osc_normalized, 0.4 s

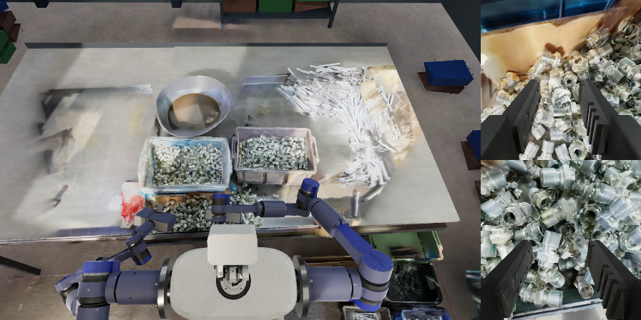R 348 38 80, 40 -6 -91, -14 -99 0, 36. L 360 308 105, 67 -18 -72, -25 -97 2, 26. Camera -125 -7 1334, 52 -2 -85, -2 -100 1

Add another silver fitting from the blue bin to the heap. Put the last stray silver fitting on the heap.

[0.087, -0.273, 0.082, -0.007, -0.049, -0.062, -0.25, 0.335, -0.056, 0.447, 0.499, 0.115, -0.510, 0.37]
